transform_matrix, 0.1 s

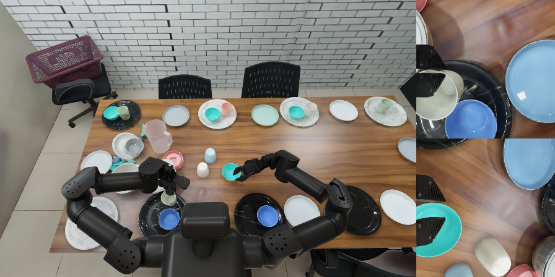R 416 -177 101, 1 51 -86, 89 38 24, 24. L 320 175 136, -1 0 -100, -88 48 1, 5. Camera -89 -24 1273, 55 0 -84, -1 -100 -1
right matrix: -0.449 0.894 0.010 0.416 0.770 0.381 0.512 -0.177 0.454 0.237 -0.859 0.101; gripper: 0.024
left matrix: -0.481 -0.877 -0.013 0.320 -0.877 0.481 0.001 0.175 0.005 0.012 -1.000 0.136; gripper: 0.005

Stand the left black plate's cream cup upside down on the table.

right matrix: -0.453 0.891 0.015 0.418 0.768 0.382 0.514 -0.177 0.452 0.245 -0.858 0.117; gripper: 0.028
left matrix: -0.481 -0.877 -0.016 0.319 -0.877 0.481 0.003 0.175 0.005 0.016 -1.000 0.150; gripper: 0.000
